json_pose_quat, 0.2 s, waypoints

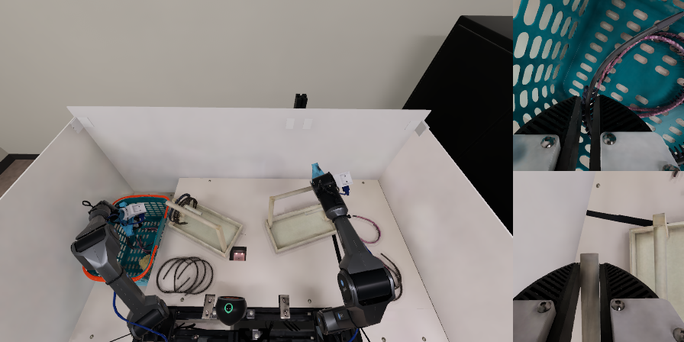R 429 -293 240, 57 -25 -79, -82 -27 -50, 17. L 395 535 -36, 25 -8 -96, -87 -46 -19, 11. Camera -61 -38 923, 64 0 -77, 1 -100 1
{"right": {"position": [0.429, -0.293, 0.240], "rotation": [0.086, -0.733, 0.597, -0.316], "gripper": 0.017}, "left": {"position": [0.395, 0.535, -0.036], "rotation": [0.032, -0.845, 0.518, -0.128], "gripper": 0.011}}

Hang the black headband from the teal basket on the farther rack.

{"right": {"gripper": 0.000}, "left": {"position": [0.397, 0.525, 0.018], "rotation": [0.054, -0.821, 0.552, -0.138], "gripper": 0.000}}
